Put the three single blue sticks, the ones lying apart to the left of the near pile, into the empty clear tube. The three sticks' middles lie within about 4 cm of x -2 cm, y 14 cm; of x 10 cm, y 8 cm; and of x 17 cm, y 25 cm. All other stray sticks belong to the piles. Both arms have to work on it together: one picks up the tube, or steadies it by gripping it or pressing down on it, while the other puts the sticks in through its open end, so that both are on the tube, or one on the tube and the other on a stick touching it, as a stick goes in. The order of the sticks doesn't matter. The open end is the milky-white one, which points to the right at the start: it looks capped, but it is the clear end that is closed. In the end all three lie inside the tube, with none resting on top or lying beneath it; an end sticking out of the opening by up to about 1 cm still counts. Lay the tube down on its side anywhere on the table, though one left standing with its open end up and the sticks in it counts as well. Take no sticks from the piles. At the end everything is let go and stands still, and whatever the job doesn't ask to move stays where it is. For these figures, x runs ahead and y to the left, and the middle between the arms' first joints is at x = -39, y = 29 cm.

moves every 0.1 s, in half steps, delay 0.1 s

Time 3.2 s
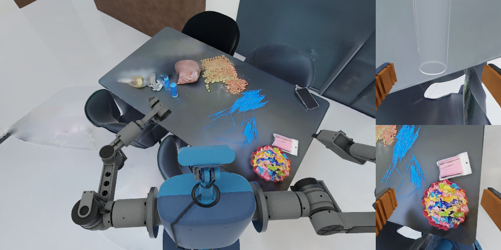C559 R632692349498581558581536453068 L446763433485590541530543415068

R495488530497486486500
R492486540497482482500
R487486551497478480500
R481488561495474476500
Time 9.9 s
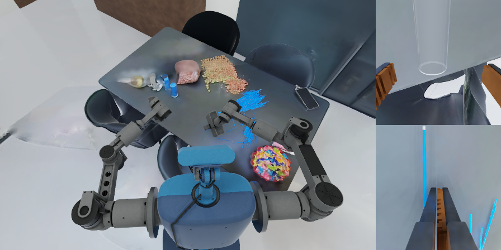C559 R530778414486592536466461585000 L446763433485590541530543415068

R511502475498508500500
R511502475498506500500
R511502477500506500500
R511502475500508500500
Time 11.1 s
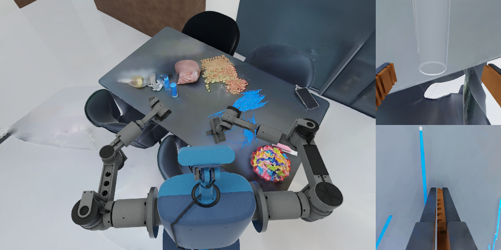C559 R534778404490592537475462589000 L446763433485590541530543415068

R502472498
R510480498488500499500
R516494499478500497500
R514498499480502497500
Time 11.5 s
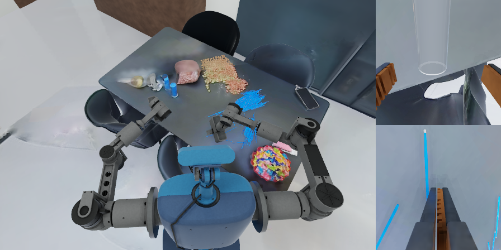C559 R535775404491595530474468591000 L446763433485590541530543415068

R510500496482500499500
R512500497482500499500
R510500496484500497500
R508502498486500497500
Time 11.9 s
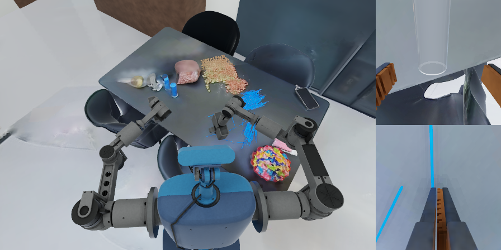C559 R538775403493598517474482595000 L446763433485590541530543415068

R506502500492502500500
R514490499482500499526
R528478497470498497526
R516484497482502497508
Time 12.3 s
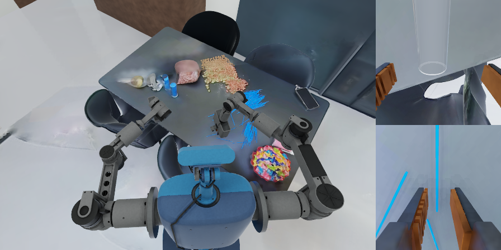C559 R541774404494600504473495596021 L446763433485590541530543415068

R498494496
hold
hold
hold
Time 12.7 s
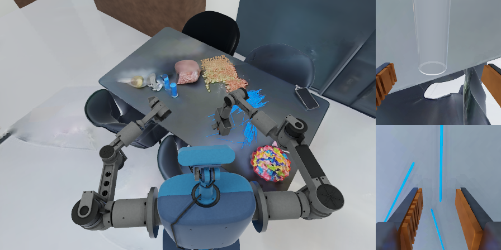C559 R542772403495600499473499596026 L446763433485590541530543415068

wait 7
R502508502500500500487
R504516504500500500487
R504518504
R504518502
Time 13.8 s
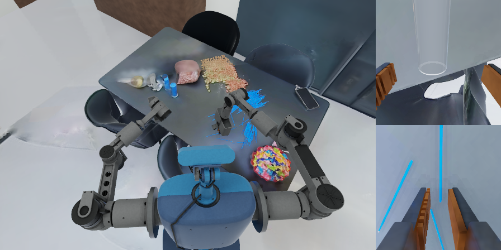C559 R543774404495600499473500596014 L446763433485590541530543415068

R502516502
R502516500
R500510500
hold
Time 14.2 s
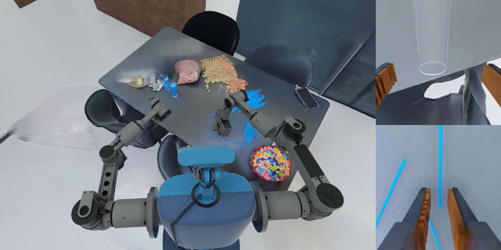C559 R543777404495600499473500596013 L446763433485590541530543415068

hold
R500502500
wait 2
R500502500
R500504500
hold
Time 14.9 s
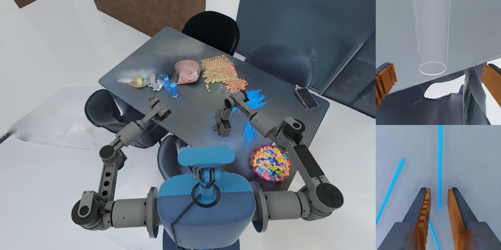C559 R543778404495600499473500596013 L446763433485590541530543415068

hold
R500502500
R500504500
R500502500500500500486
R500500500500500500487
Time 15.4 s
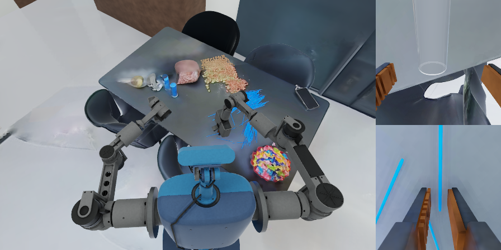C559 R543778404495600499473500596007 L446763433485590541530543415068

hold
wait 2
R500486500
R500470500
R500466500
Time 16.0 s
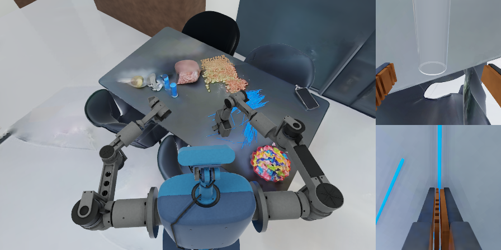C559 R543777404495600499473500596001 L446763433485590541530543415068

R500468500
R500484502
hold
R500502498
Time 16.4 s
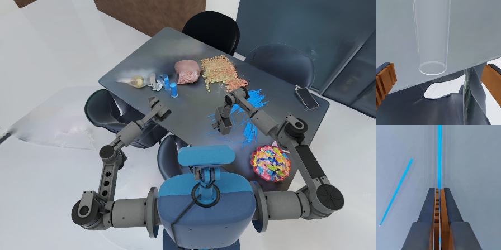C559 R543771404495600499473499596001 L446763433485590541530543415068

R500504500
R500500500
R500500500
hold
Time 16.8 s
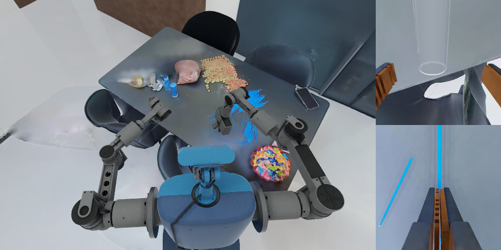C559 R543772404495600499473499596001 L446763433485590541530543415068

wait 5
L498506506500500500479
L497514512502500500479
L497518514504500500494
L497516514
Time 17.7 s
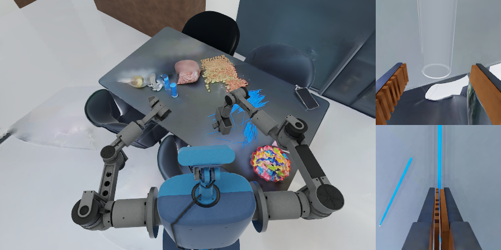C559 R543772404495600499473499596001 L446764435485590542530545416049

L497516514502502502500
L497516514
R500498500 L497518512
R502496500502498498499 L498520510
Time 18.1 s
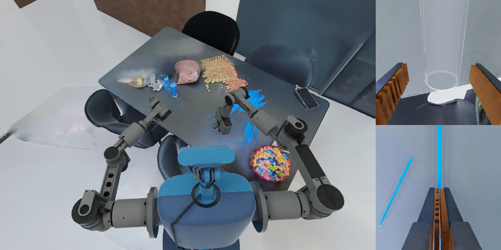C559 R543772404495600499473499596001 L445768438485589543529546416048

R504490502506496496499 L498520508
R504482502508496494499 L498516508
R506480502508496492499 L500512506
R506480502508494492499 L500510504
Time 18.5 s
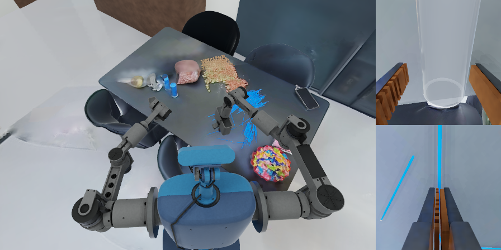C559 R543769404498600503470496595001 L444772440485589544529546416048

R506478504510494492499 L500508502502500500491
R508478504512494493499 L502504500502500500491
R508478502512494493499 L500502500500500500484
R508476504510494492499 L500500500500500500485
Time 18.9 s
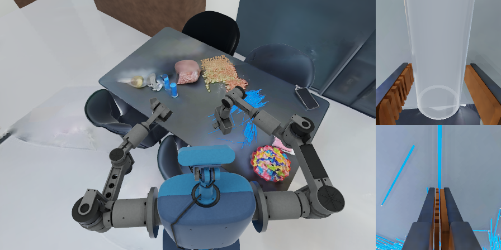C559 R544765404503599511465490593001 L445773440485588544528547416040

R508476504510492492499 L500500500500500500488
R508478502512492493499 L500500500500500500488
R510466504519490487499 L500486500500500500488
R514454507525486481499 L500470500
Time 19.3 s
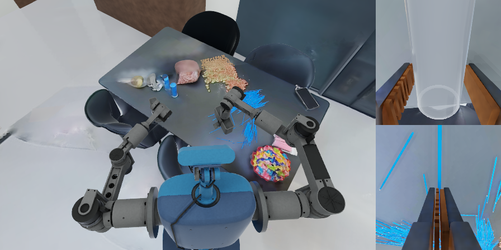C559 R546759405509597521459484590001 L445773440485588544528547416038

R514452507527484481500 L521458485492500490490
R514452507527484481500 L543454470485500477490
R514454507527486481500 L543456470485500477490
R512456507527486481500 L539458474487500481490
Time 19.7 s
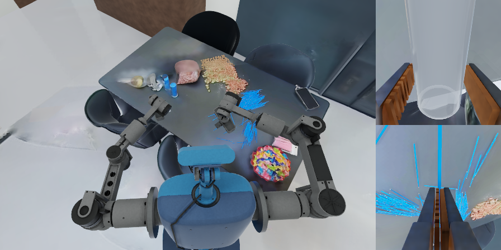C559 R549749406519589542446474580001 L451765436494592538533537413038

R510460504527484481500 L539460474487500481490
R510460506527484481500 L539460474487500481490
R506478504515492489500 L523478487492500490490
R502496500 L506494498
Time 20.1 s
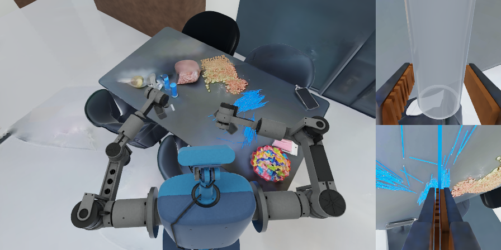C559 R551741407524576560434468568001 L458756431506596529538525411038

hold
hold
hold
L533510488498502492490
L610534455489504471490
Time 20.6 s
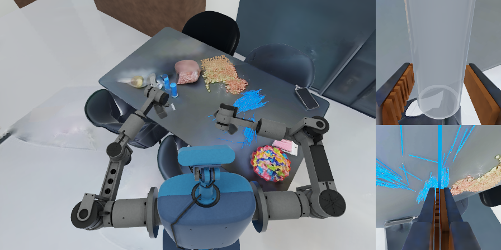C559 R551741407525576561433468567001 L460756430508595529537524410038

L689550407476506451490
L731546359465506440490
L722528335457504442490
L676506344458500454490
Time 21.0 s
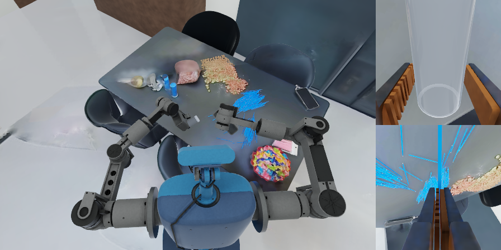C559 R551741407525576561433468567001 L501765407544590508537491408038

L605496395471500473490
L538498458488500489490
L506500494
hold
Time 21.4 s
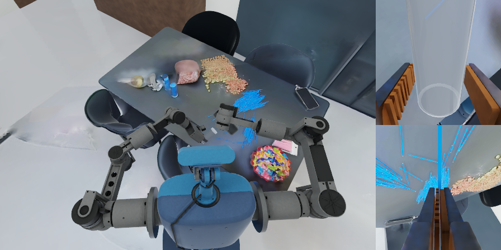C559 R551741407525576561433468567001 L521765389559580494534468411038

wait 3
R475524487
R428566456
R417572444
R456536468
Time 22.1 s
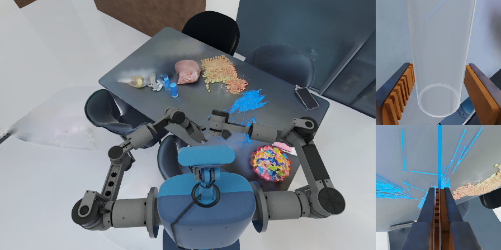C559 R542749402525575561434467568001 L521765389559580494534468411038

R490508494
hold
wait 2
R500506504
R502514510
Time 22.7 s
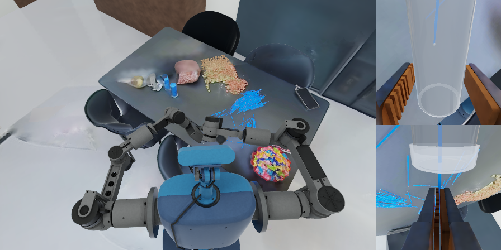C559 R539752400525575561434468567001 L521765389559580494534468411038

R500514506
R496512502
R494508500
R494504498
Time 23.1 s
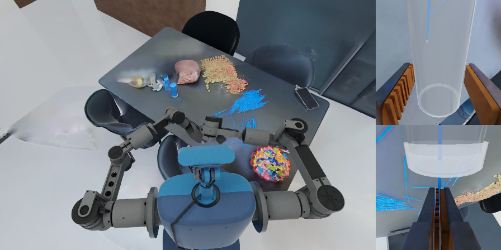C559 R539754401525575561434467568001 L520766389559581494535468412038

R496502498
hold
R500502498500500498525
R500500500500500498525
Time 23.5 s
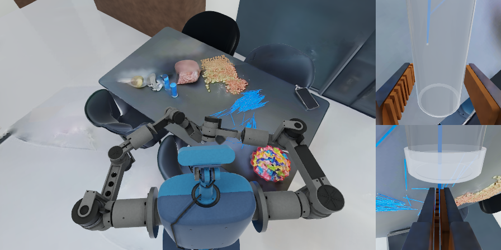C559 R538755401525575561434468568009 L520766389559581494535468412038

R500500500500500500507
hold
hold
hold
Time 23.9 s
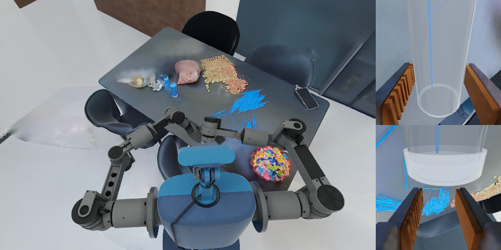C559 R538755401526575561434468568025 L520766389559581494535468412038

R517482511
R535462522
R541456528
R541456528
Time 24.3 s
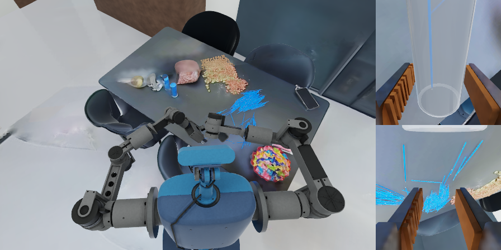C559 R543750404526575560434468568025 L520766389559581494535468412038

R523476515
R506494504
hold
hold
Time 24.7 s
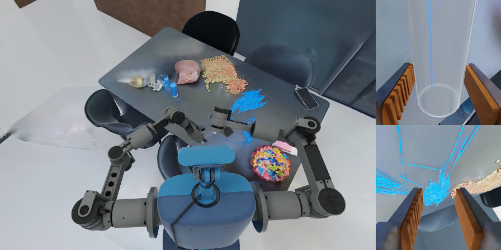C559 R548745407526575561434468568025 L520766389559581494535468412038

R506508500496502500500
R518524503486504499500
R530544503474506501500
R540560504464510506500
R544566504455512510500
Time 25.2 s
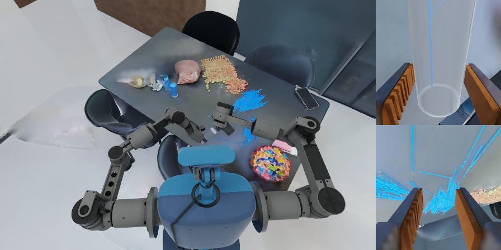C559 R551752407527583548436478574025 L520766389559581494535468412038

R546566504455514516500
R540562504459516524500
R536554508463514526500
R529544513471512527500
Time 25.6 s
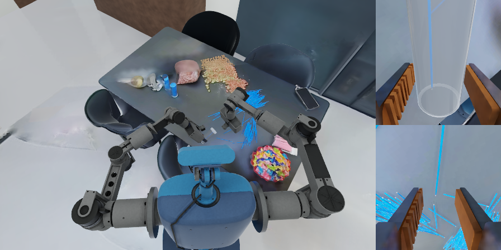C559 R560766408517597516445496583025 L520766389559581494535468412038

R525532515479514527500
R521522515485512521500
R514512511493506512500
R504504502
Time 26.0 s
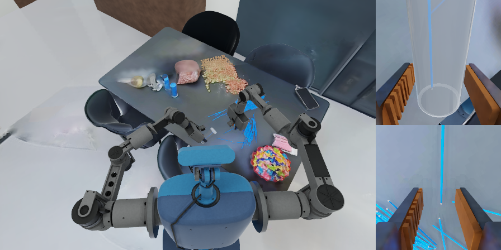C559 R566772411501600501452500588025 L520766389559581494535468412038

hold
hold
hold
hold
R500506502498500500487
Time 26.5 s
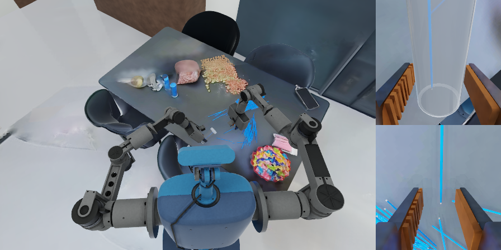C559 R566772412500600501452499588025 L520766389559581494535468412038

R500514502498500500487
R500516502
R502514504
R502514502
